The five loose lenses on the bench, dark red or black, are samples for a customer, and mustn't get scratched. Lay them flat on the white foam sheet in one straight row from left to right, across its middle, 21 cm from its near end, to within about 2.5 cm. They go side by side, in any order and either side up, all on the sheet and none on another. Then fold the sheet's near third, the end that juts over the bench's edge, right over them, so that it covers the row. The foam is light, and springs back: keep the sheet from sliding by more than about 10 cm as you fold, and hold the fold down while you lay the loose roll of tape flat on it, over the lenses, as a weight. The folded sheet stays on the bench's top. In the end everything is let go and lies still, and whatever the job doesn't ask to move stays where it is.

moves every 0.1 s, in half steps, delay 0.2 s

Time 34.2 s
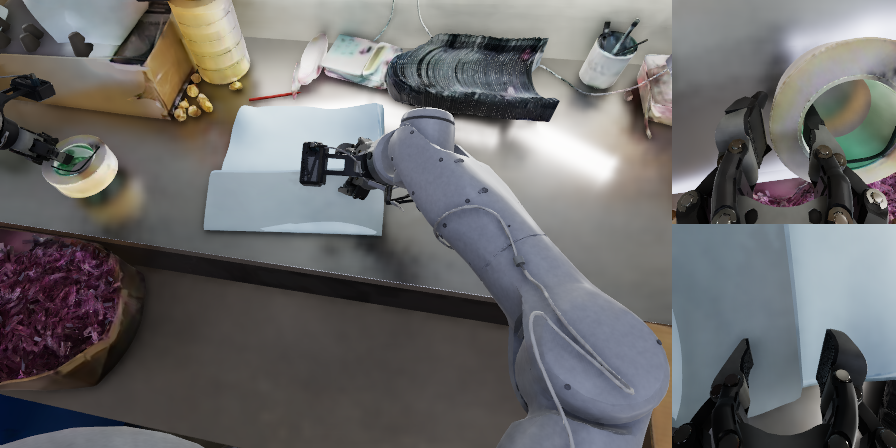C561 R489662365451577541512459590061e546599266 L351657379512594532593501464029e346567287

L625490479504504499490
L628490482504504499490
L628490482506504497490e517488503
L628490482507504499490e519492509
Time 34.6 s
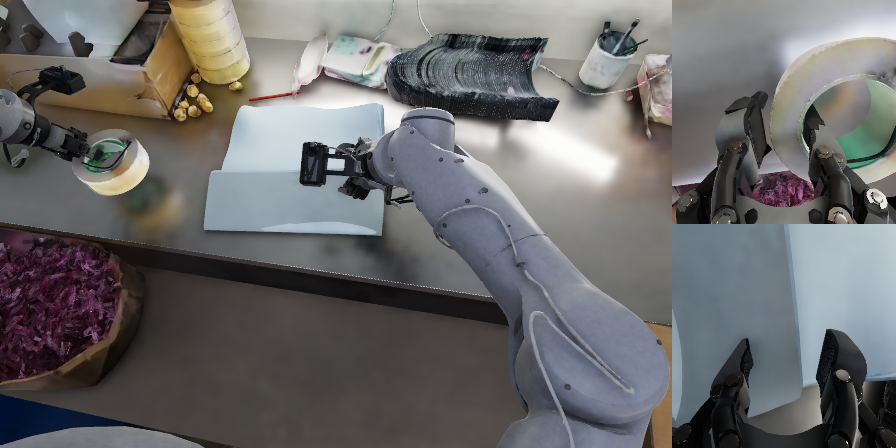C561 R489662365451577541512459590061e546599266 L373654375511593534593502464029e348560285

L629492483506504497490
L631494479506504497490
L627496480506504497490
L628496479504504499490
